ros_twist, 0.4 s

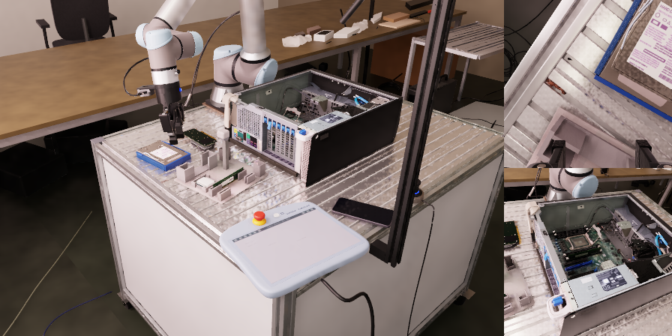R 309 -448 115, 21 -2 -98, -61 78 -14, 57. Camera 1422 -1109 746, -65 57 -50, 66 76 0

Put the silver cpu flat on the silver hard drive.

twist: {linear: {x: 0.184, y: 0.010, z: -0.003}, angular: {x: 0.12, y: 0.28, z: -0.71}}
gripper: {position: 0.057}
